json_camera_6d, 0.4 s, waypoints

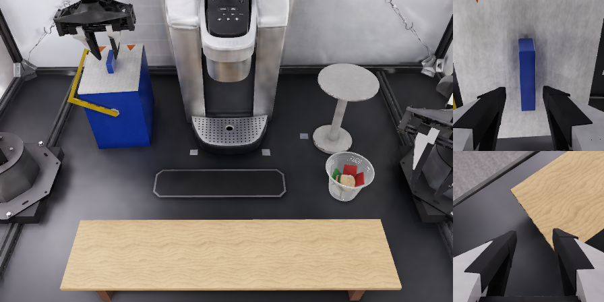R 296 50 567, -39 91 13, -82 -41 40, 29. L -254 -204 812, 5 69 72, 100 -8 1, 30. Camera 668, -1 -68 -74
{"right": {"position": [0.296, 0.050, 0.567], "rotation": [-0.415, -0.049, -0.909, -0.823, -0.406, 0.397], "gripper": 0.029}, "left": {"position": [-0.254, -0.204, 0.812], "rotation": [-0.066, -0.719, 0.692, 0.997, -0.080, 0.011], "gripper": 0.030}}

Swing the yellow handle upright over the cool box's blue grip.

{"right": {"position": [0.296, 0.049, 0.567], "rotation": [-0.414, -0.048, -0.909, -0.822, -0.408, 0.397], "gripper": 0.030}, "left": {"position": [-0.309, -0.196, 0.788], "rotation": [-0.064, -0.726, 0.684, 0.854, -0.395, -0.339], "gripper": 0.030}}
